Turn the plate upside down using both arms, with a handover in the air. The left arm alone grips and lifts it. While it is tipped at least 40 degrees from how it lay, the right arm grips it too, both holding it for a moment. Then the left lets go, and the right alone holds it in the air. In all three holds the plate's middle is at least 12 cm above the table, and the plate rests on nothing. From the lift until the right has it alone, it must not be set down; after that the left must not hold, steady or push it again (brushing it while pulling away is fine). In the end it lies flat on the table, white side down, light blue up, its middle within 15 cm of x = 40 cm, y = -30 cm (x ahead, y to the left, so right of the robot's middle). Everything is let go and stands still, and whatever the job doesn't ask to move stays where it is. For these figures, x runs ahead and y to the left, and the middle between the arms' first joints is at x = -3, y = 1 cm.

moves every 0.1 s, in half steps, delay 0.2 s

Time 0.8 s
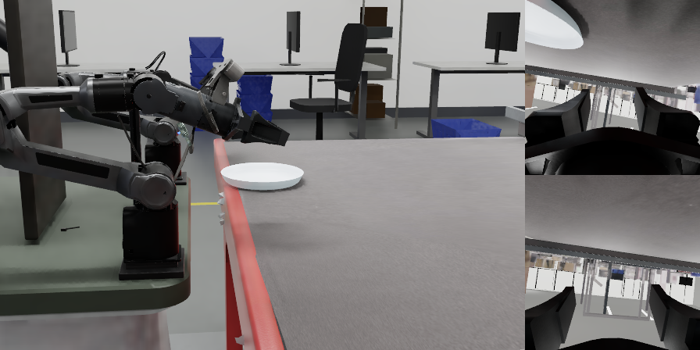C514 R510552525591537518476515596078 L490571654588545487506517598050

R537424555468462510500 L494526453464506556490
R536426561471458508500 L494526453464506556494
R536432561473458507494 L492524453464504556500
R536436563475458507494 L492524453462502556500
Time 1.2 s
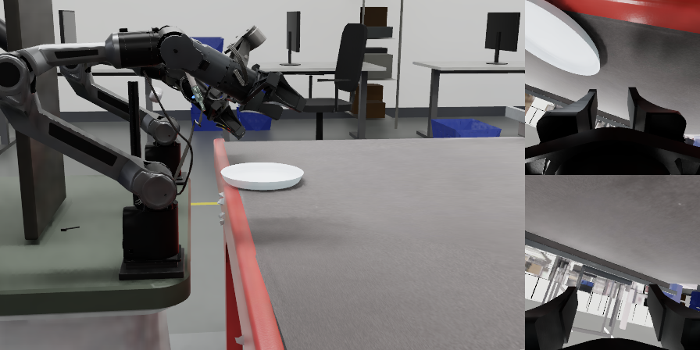C514 R515542534583549527455529585075 L489577648571567476500534594035

R536440565477458505495 L490520452460500555500
R535444569477456503500 L490518452456496557500
R531448573479454503500 L488512454457496551500
R529450574482452502500 L488506456458496547500
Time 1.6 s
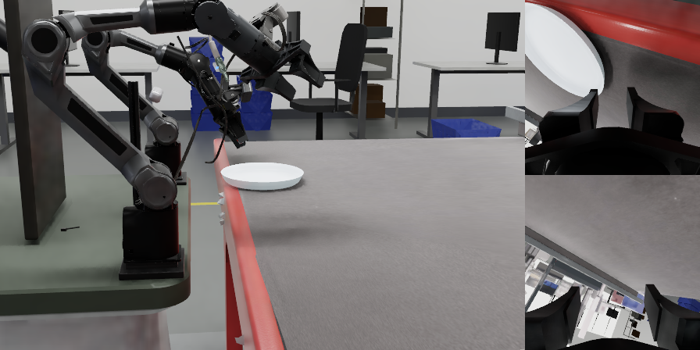C514 R522535542573558536437538567068 L489582644550580466488545589034

R521454569486454500495 L487500458463498539500
R514458564488458500495 L485494458465498534500
R505462555492464499500 L485488460468500526500
R500466548496470497500 L481484459471502520500
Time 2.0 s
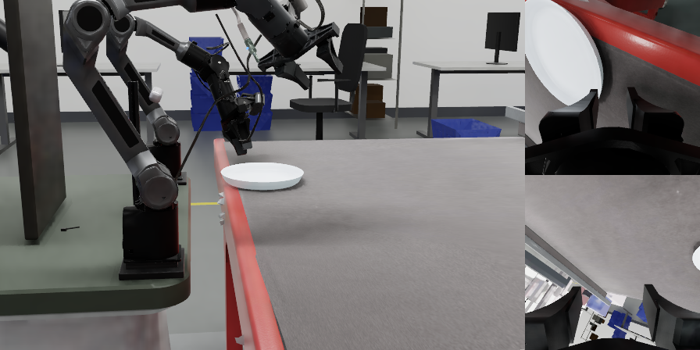C514 R529531552562565544422543546064 L490586642534584458472552581034

R491468537500476498500 L481480461476502515500
R486468530500480498500 L481478461479504509500
R481466524502486498500 L481478463479506509500
R480466517504490497500 L481478463481506508500
